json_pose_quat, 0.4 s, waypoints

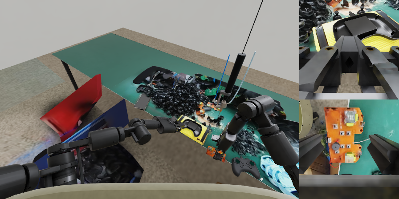R 459 -348 8, 4 -3 -100, 87 -48 5, 65. L 609 -183 29, 38 -74 -56, -89 -46 0, 0. Base. Camera 117 1 723, 71 0 -70, 0 -100 0
{"right": {"position": [0.459, -0.348, 0.008], "rotation": [0.023, 0.861, 0.508, 0.007], "gripper": 0.065}, "left": {"position": [0.609, -0.183, 0.029], "rotation": [0.245, 0.754, -0.459, 0.401], "gripper": 0.000}, "base": [0.000, 0.000, 0.000]}

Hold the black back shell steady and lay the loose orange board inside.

{"right": {"position": [0.462, -0.347, 0.002], "rotation": [0.025, 0.862, 0.506, 0.012], "gripper": 0.067}, "left": {"rotation": [0.245, 0.754, -0.458, 0.401]}}
